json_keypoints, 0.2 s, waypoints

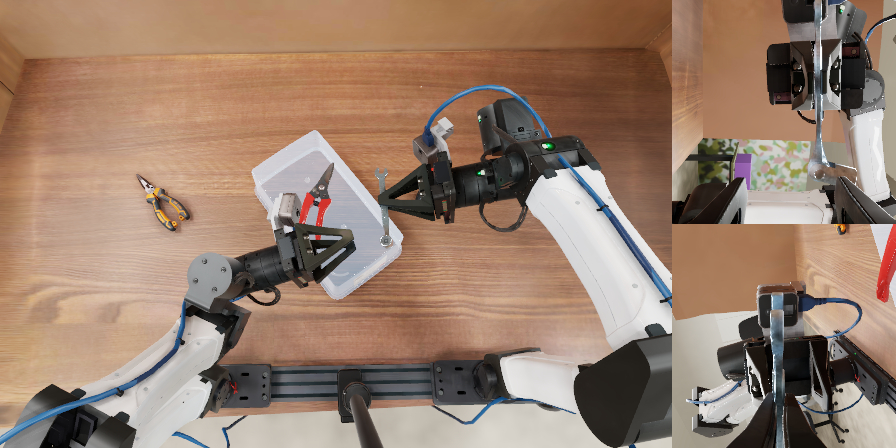R 262 -49 271, -7 97 -25, -11 -25 -96, 5. L 206 12 247, 27 -96 11, 7 13 99, 46. Camera 62 30 788, 31 -1 -95, -2 -100 0
{"right": {"points": [270.6, -164.5, 301.0, 263.0, -45.4, 283.4, 260.3, -51.8, 259.4]}, "left": {"points": [173.8, 127.2, 233.9, 208.5, 16.8, 279.6, 203.9, 8.0, 214.8]}}

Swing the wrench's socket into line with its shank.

{"right": {"points": [270.4, -164.5, 301.3, 262.5, -46.0, 281.3, 260.4, -51.1, 262.1]}, "left": {"points": [168.0, 111.8, 236.5, 212.1, 9.4, 291.8, 204.4, -6.9, 228.7]}}
